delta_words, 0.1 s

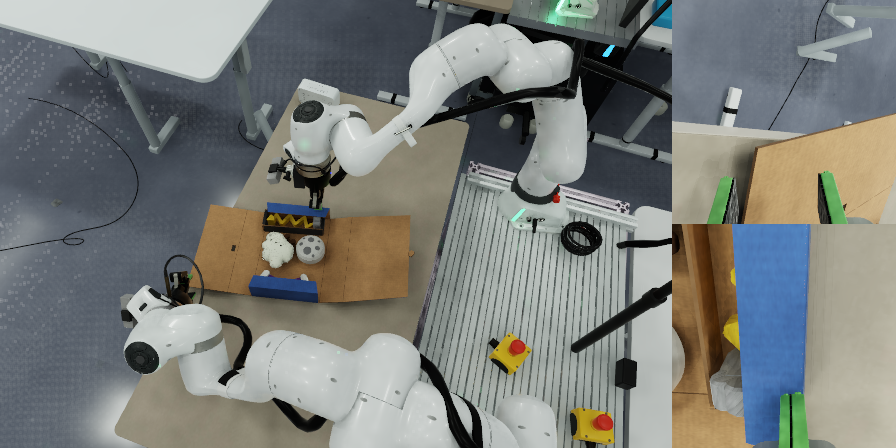R -51 1095 706, 0 100 -7, 10 7 99, 0. L -378 1118 476, -6 71 70, -7 -70 71, 45. Camera 1169, 0 86 51, 100 0 0

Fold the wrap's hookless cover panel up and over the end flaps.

R right 1 down 7 tipaway 0 L left 2 down 19 away 14 tipaway 0 close 1
